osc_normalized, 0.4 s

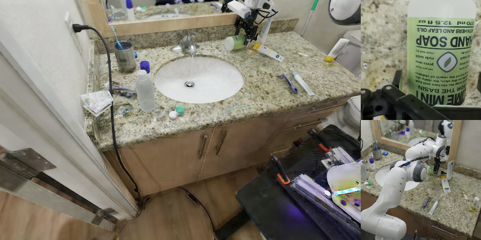R 751 -191 35, -1 6 -100, 98 -18 -2, 88. Camera 144 570 509, 51 -34 -79, -52 -86 3

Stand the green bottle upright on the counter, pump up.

[-0.003, -0.001, 0.003, 0.001, 0.005, 0.001, -0.99]
